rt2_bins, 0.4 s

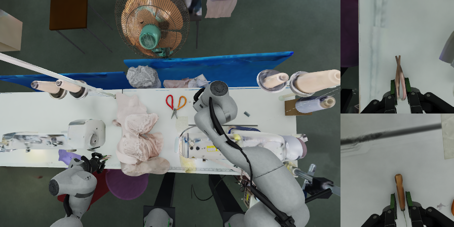R 718 -30 15, -12 6 -99, 4 100 6, 22. L 381 611 14, 9 -8 -99, 95 30 6, 20. Camera 635 86 902, 5 10 -99, 0 -100 -10

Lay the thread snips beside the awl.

0 128 129 128 128 128 128 192 128 128 128 128 128 128 255
